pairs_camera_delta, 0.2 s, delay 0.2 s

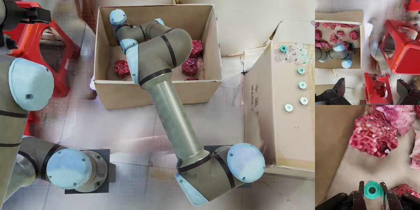R -185 -311 1447, 0 30 95, 49 83 -26, 29. L -334 -221 655, -1 -20 98, -100 4 -1, 87. Camera 1377, 0 -29 -96

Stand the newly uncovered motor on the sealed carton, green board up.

R: position x=+61 y=+3 z=-78 rotation rx=+0.2 ry=-0.1 rz=+0.0 grip=-29 | L: grip=+1
